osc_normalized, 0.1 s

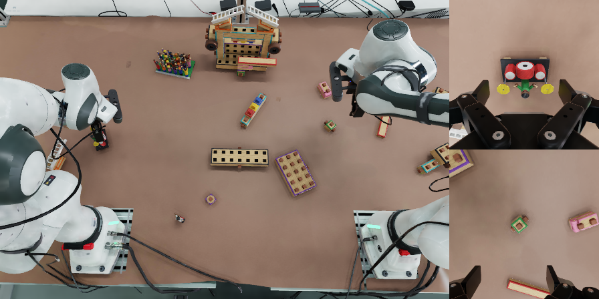R 409 -370 208, 0 -17 -99, 100 -2 0, 82. L 356 554 85, -9 24 -97, -94 -34 0, 88. Camera -49 58 1044, 33 1 -95, 1 -100 -1

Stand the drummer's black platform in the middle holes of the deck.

[0.002, 0.002, -0.001, 0.000, 0.000, 0.000, -0.86, -0.001, 0.003, -0.008, 0.005, -0.003, -0.003, -0.99]
